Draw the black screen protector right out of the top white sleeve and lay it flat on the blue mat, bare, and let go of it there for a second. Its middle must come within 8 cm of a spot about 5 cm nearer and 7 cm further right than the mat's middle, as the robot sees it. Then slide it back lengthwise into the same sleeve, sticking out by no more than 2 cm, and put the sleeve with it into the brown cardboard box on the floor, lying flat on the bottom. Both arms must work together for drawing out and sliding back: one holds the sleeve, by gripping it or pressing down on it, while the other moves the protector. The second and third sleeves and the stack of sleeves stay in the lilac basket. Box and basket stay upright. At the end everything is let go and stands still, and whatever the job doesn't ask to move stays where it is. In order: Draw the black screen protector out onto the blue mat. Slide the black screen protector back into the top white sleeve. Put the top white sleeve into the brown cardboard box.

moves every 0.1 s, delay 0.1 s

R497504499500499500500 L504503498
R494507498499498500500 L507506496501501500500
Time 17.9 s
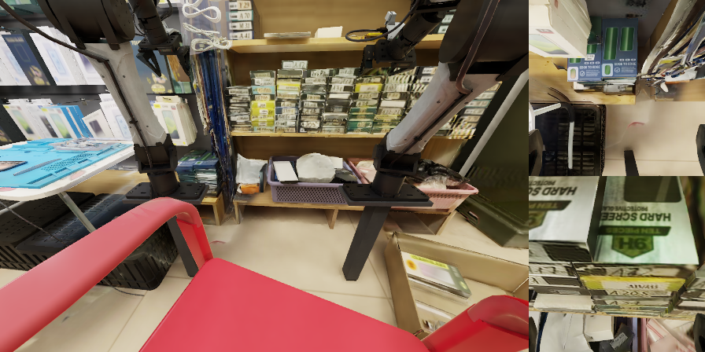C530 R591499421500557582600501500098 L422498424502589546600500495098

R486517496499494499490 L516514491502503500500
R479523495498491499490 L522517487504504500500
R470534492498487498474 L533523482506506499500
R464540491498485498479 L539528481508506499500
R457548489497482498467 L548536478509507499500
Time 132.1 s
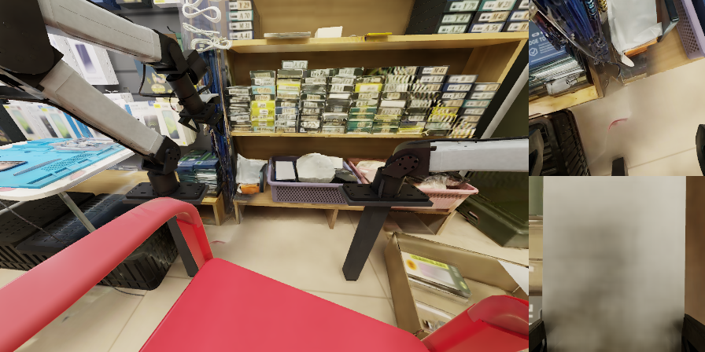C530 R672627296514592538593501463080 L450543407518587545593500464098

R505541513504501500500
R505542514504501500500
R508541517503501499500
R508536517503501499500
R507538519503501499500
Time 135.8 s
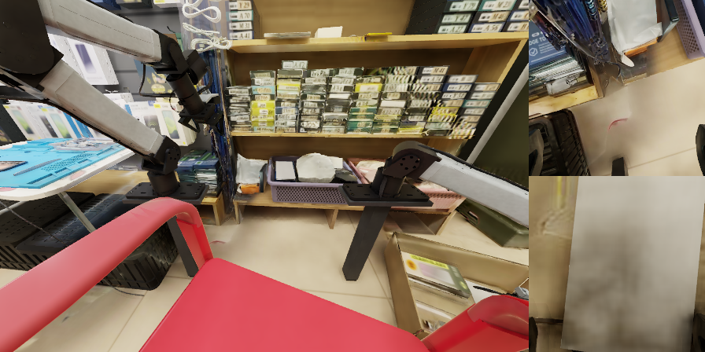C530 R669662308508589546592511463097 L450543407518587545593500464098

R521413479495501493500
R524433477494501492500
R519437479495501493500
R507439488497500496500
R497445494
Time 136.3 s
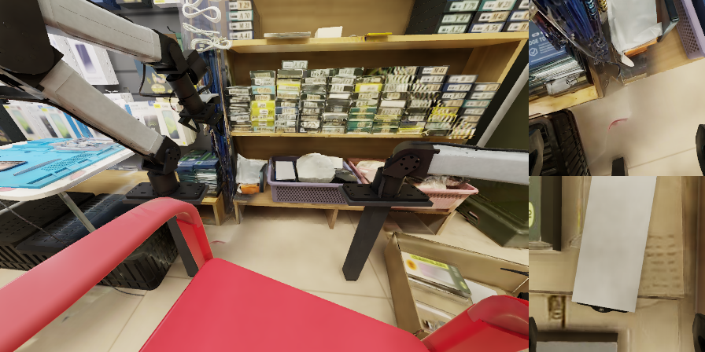C530 R675639304512590542593505463097 L450543407518587545593500464098

R502448490
R507463487498500497500
R502477490
R499486494
R499487494
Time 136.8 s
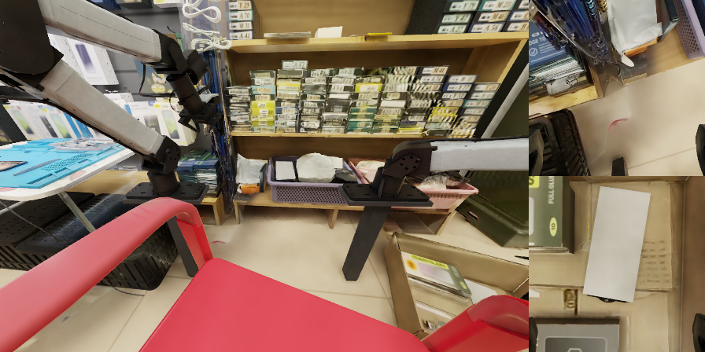C530 R675627304513590542593505463097 L450543407518587545593500464098

R500487493
R500488493
R500488493
R501488493
R501488493
R501488492
R501488492
R501488492
R501488492
R501488492
R502488493
R503489494
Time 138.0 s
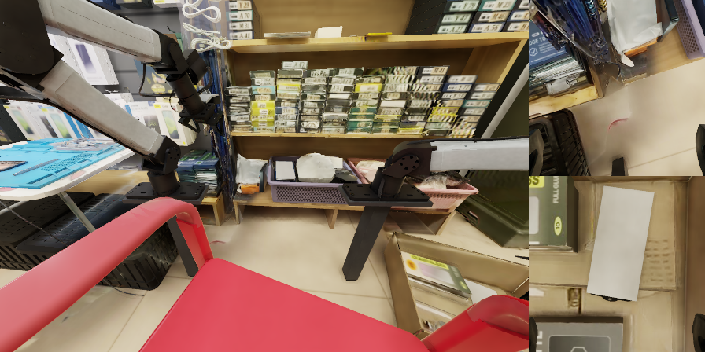C530 R674627303512590543593505462097 L450543407518587545593500464098

R503492497
R501496500
R501497500
R501497500
R502497499
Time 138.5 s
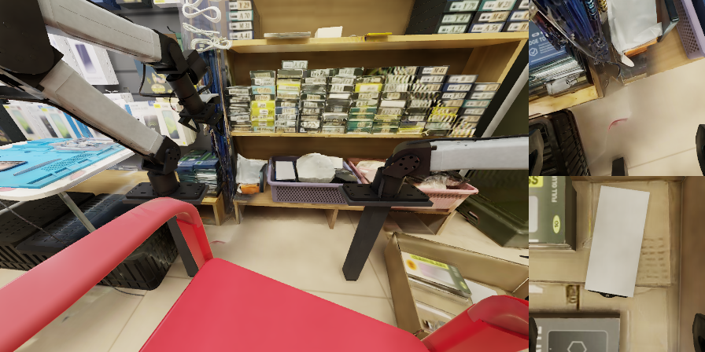C530 R674625302513590542593504462097 L450543407518587545593500464098

R502497499
R502497499
R502497499
R502497499
R502497499
R502497499
R502497499
R501498500
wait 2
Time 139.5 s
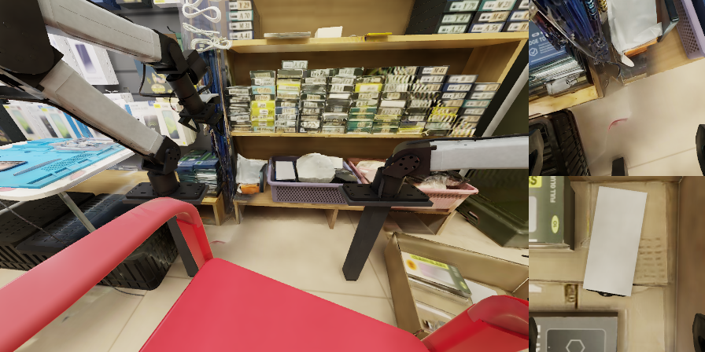C530 R675624302514590542593504462097 L450543407518587545593500464098

hold
hold
hold
hold
hold
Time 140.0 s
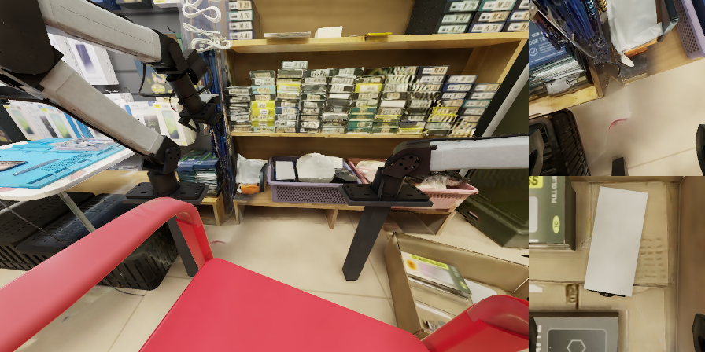C530 R675624302513590542593504462097 L450543407518587545593500464098

done
